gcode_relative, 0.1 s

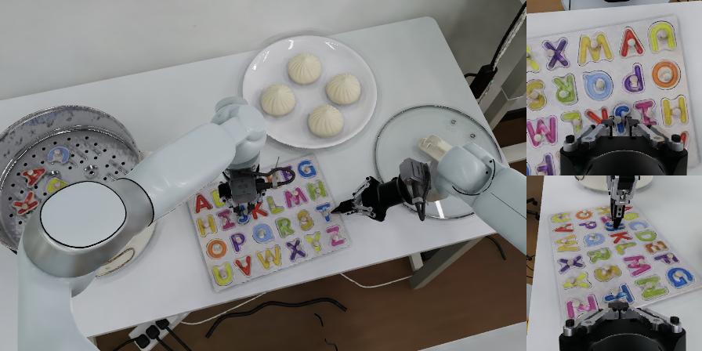R 463 -220 14, 18 69 -70, 97 -24 1, 0. L 512 -33 23, -8 2 -100, 8 100 1, 15. Camera 118 33 1071, 40 -11 -91, -26 -96 0

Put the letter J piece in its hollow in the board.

T2 G91 G1 X0.1 Y1.0 Z0.4 A0.6 B0.4 C-0.5 S0.0
